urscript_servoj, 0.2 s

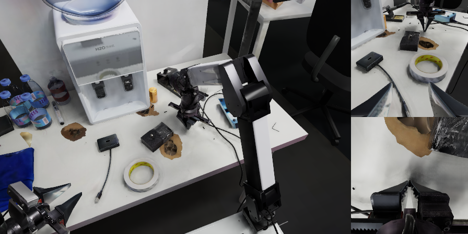R joints 6 118 84 -55 1 64, 381 -255 14, -2 -1 -100, 84 54 -2, 4. L joints -3 35 12 -4 49 21, 207 149 146, 51 -80 -32, -84 -54 1, 39. Camera -121 3 706, 61 -25 -75, -38 -92 0
servoj([0.1125, 2.0596, 1.4705, -0.9615, 0.0222, 1.1169]) # right
rq_move(245) # right
servoj([-0.0510, 0.6136, 0.2163, -0.0647, 0.8534, 0.3637]) # left
rq_move(142) # left

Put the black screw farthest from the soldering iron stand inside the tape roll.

servoj([0.1418, 1.9953, 1.5094, -1.0580, 0.0179, 1.1397]) # right
rq_move(255) # right
rq_move(139) # left
